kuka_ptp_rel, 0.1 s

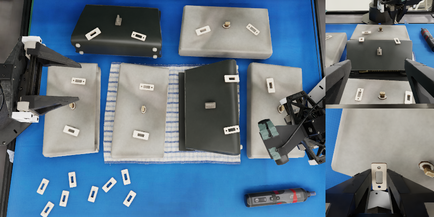R joints 22 -24 53 0 62 -1, -66 -293 95, 1 -2 -100, 93 37 0, 14. L joints -2 -55 70 -8 -9 7, -1 184 273, 0 -99 -11, -100 -1 2, 59. Camera -159 12 778, 21 1 -98, 1 -100 -1

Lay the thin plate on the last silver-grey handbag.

R: GRIP(0.0)
L: PTP_REL {A1 0.00, A2 0.01, A3 -0.01, A4 -0.17, A5 -0.03, A6 0.18}
L: GRIP(59.0)
